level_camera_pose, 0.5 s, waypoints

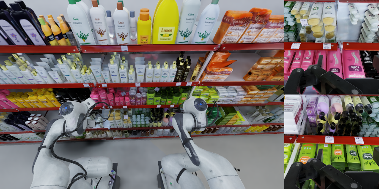R 297 756 497, 0 88 47, -100 3 -6, 88. L -365 749 469, 0 88 48, -100 2 -4, 88. Camera 1276, 1 75 66, 100 -1 0
R574689374500588547400503494088 L409687367500588548400502496088

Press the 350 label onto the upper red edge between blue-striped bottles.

R573688374498588548400501494088
